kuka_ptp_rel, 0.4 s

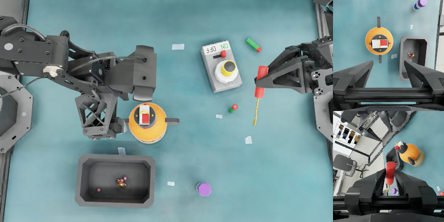R joints -23 -42 59 88 30 -46, 16 -156 270, -20 94 -27, 61 -10 -78, 15. L joints 1 -13 22 -10 61 3, -36 110 219, -17 -32 -93, -98 2 17, 61. Camera -151 35 781, 20 -2 -98, 0 -100 2

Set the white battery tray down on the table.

R: PTP_REL {A1 0.08, A2 0.09, A3 -0.09, A4 0.10, A5 -0.18, A6 0.08}
R: GRIP(0.0)
L: PTP_REL {A1 -1.18, A2 13.96, A3 -16.32, A4 3.78, A5 16.86, A6 -2.32}
L: GRIP(61.7)
